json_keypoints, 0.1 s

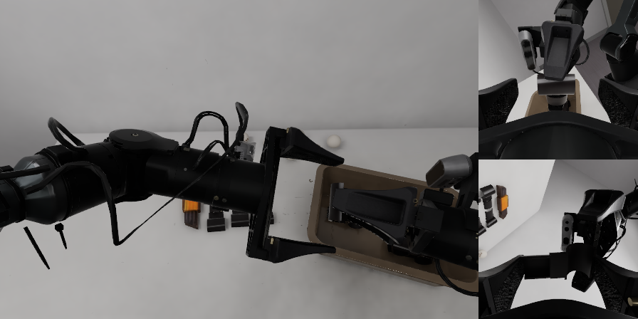R 193 -97 298, 46 87 -18, -37 37 85, 80. L 184 -63 319, -10 -97 -21, -87 19 -45, 93. Camera 17 31 586, 66 1 -75, 0 -100 -2
{"right": {"points": [137.6, -201.8, 320.4, 211.0, -116.0, 255.7, 174.1, -78.7, 341.0]}, "left": {"points": [196.5, 53.2, 344.5, 134.9, -52.5, 293.4, 233.2, -74.2, 344.4]}}

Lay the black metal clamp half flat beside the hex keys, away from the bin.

{"right": {"points": [138.5, -202.1, 321.5, 210.3, -114.4, 262.0, 177.2, -81.2, 337.6]}, "left": {"points": [199.3, 50.2, 346.5, 138.0, -56.6, 296.5, 236.8, -77.3, 349.6]}}
